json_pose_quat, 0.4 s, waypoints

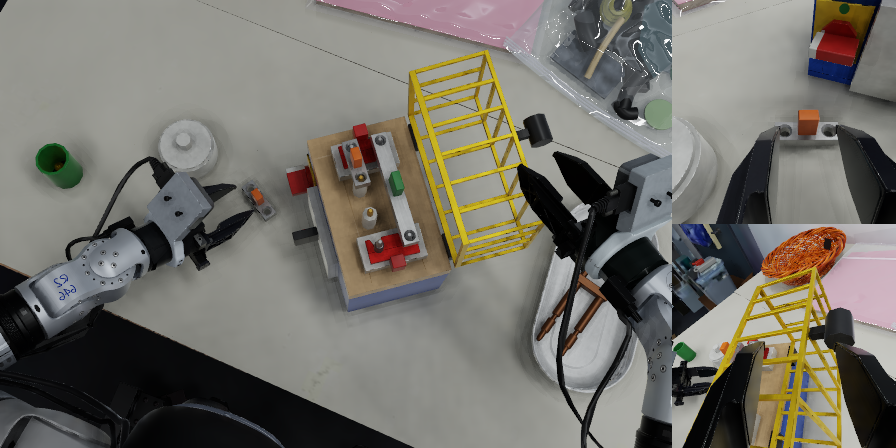R 386 -141 252, 58 77 -25, 68 -63 -38, 40. L 303 149 44, 77 -48 -42, -53 -85 1, 32. Camera 101 -53 940, 24 9 -97, 37 -93 0
{"right": {"position": [0.386, -0.141, 0.252], "rotation": [0.378, -0.763, -0.205, -0.483], "gripper": 0.040}, "left": {"position": [0.303, 0.149, 0.044], "rotation": [0.153, 0.810, -0.228, 0.518], "gripper": 0.032}}

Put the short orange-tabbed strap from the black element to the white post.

{"right": {"position": [0.413, -0.142, 0.236], "rotation": [0.410, -0.810, -0.095, -0.408], "gripper": 0.041}, "left": {"position": [0.300, 0.148, 0.043], "rotation": [0.154, 0.809, -0.232, 0.517], "gripper": 0.033}}
